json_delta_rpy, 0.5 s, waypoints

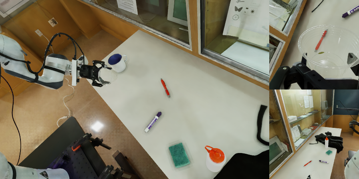R 497 237 145, 51 -81 -28, -67 -17 -72, 76. Camera 388 -391 714, 18 61 -78, 70 -63 -33

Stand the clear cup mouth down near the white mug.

{"arm": {"position": {"x": -13.9, "y": 68.4, "z": -0.5}, "rotation": {"roll": 34.9, "pitch": -48.7, "yaw": -11.8}}}
